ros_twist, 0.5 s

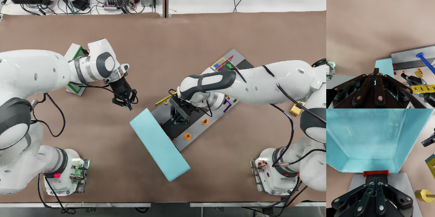R 187 -20 84, -42 50 -76, 78 63 -2, 0. L 255 191 135, -50 -26 -82, 43 -90 2, 0. Camera -80 21 1045, 34 1 -94, 0 -100 -1

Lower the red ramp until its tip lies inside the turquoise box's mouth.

right_twist: {linear: {x: 0.000, y: 0.000, z: 0.000}, angular: {x: 0.01, y: 0.00, z: 0.00}}
right_gripper: {position: 0.000}
left_twist: {linear: {x: 0.000, y: 0.000, z: 0.000}, angular: {x: 0.00, y: 0.00, z: 0.00}}
left_gripper: {position: 0.000}
